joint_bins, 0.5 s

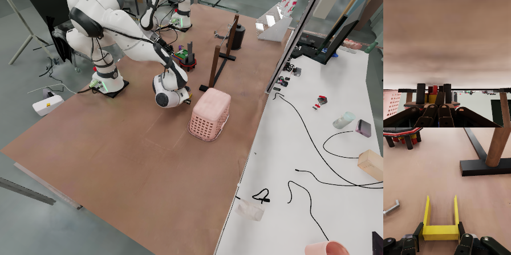R joints -35 37 32 -129 53 140 -145, 487 -386 16, -2 77 -64, 100 2 0, 52. L joints -70 46 -25 -116 91 98 23, 195 -10 35, 90 -2 -43, 2 100 0, 0. Camera 861 -1149 871, -22 54 -81, 89 44 6

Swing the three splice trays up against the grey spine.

133 93 132 124 111 94 169 33 128 128 128 128 128 128 128 0
